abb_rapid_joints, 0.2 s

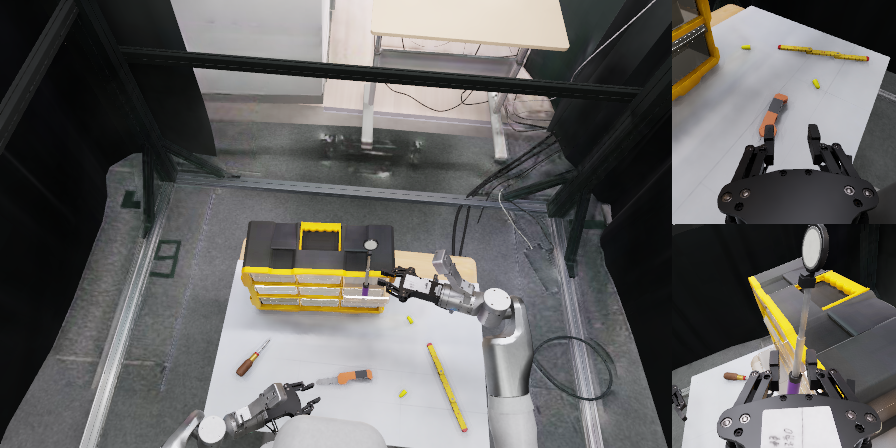R joints 26 34 -14 -91 38 33 63, 473 -85 352, 24 96 -12, 94 -26 -21, 24. L joints 51 40 5 -129 -16 0 -31, 215 68 165, 47 -82 -33, -84 -53 10, 31. Camera 56 15 1346, 48 3 -87, 10 -99 2
T_ROB_R: MoveAbsJ [25.8,34.2,-13.9,-91.3,38.0,32.9,62.5], vmax, fine, tool0;
T_ROB_R: g_MoveTo 23.6;
T_ROB_L: MoveAbsJ [51.3,40.4,4.7,-128.9,-15.9,0.4,-31.5], vmax, fine, tool0;
T_ROB_L: g_MoveTo 30.9;

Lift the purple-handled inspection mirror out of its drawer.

T_ROB_R: MoveAbsJ [28.6,33.5,-14.9,-88.5,39.1,35.1,63.3], vmax, fine, tool0;
T_ROB_R: g_MoveTo 23.4;
T_ROB_L: MoveAbsJ [50.3,40.1,5.4,-129.7,-17.7,3.0,-31.9], vmax, fine, tool0;
T_ROB_L: g_MoveTo 29.8;
